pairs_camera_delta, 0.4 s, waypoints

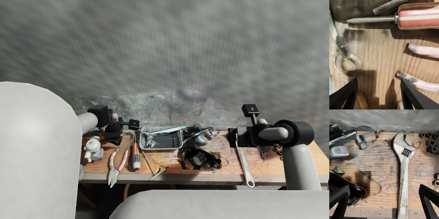R 288 108 614, -2 22 98, 100 -2 2, 89. L -214 134 752, 3 68 73, 9 73 -68, 55. Base. Camera 671, -1 -70 -71

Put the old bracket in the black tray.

L: position x=-1 y=+2 z=+15 rotation rx=-1.7 ry=+3.4 rz=+4.2 grip=+1 | base forward=+0 left=+0 turn_left=+0.0
